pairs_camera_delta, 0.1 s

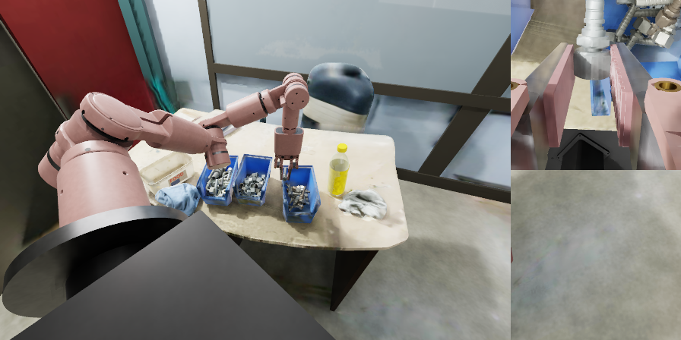R 737 502 502, 53 13 84, 72 44 -53, 81. L 107 20 800, 2 75 67, 100 4 -8, 19. Base. Head 44 42. Camera 724, -1 -74 -67

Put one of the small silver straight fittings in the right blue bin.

R: position x=+0 y=+0 z=+0 rotation rx=+0.0 ry=+0.1 rz=-0.1 | L: position x=+40 y=+7 z=-4 rotation rx=+0.3 ry=-2.3 rz=+2.2 grip=-19 | base forward=+0 left=+0 turn_left=-0.2 | head pan=-0.1 tilt=+0.0
